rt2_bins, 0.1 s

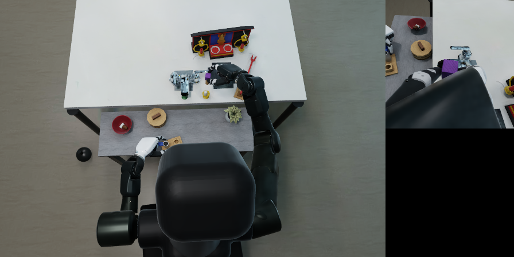R 566 -111 206, 17 80 -58, 99 -12 12, 20, tips -32 64 206, -24 102 200, -28 70 135, -50 80 129, -71 91 124. L 344 94 -29, 23 -73 -65, 97 20 12, 43, tips 11 52 214, 6 113 210, 19 64 148, 41 72 143, 64 83 142. Camera 33 -11 1188, 30 -2 -95, -6 -100 0

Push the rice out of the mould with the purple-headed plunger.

0 128 128 128 128 128 128 255 128 128 128 128 128 128 128 128 128 128 128 128 128 128 128 128 128 128 128 128 128 123 128 128 128 128 128 128 128 128 128 128 128 128 128 128 128
